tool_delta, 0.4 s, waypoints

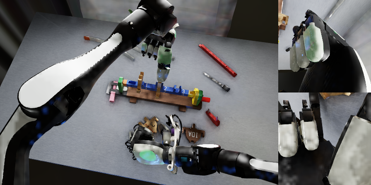R 22 735 183, -11 86 49, 98 1 21, 80, tips 36 127 70, 39 23 82, 24 77 -1, 40 74 -13, 55 71 -26. L 67 603 344, 24 74 -63, 13 62 78, 89, tips 13 -131 84, 17 -18 93, 15 -74 14, 32 -73 3, 49 -72 -7. Camera 750, 0 92 40, 100 0 0

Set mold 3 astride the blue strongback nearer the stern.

R499501501500498500444t501493500i501506499r500500500 L502500499500500499505t500500500i500500500r500500500
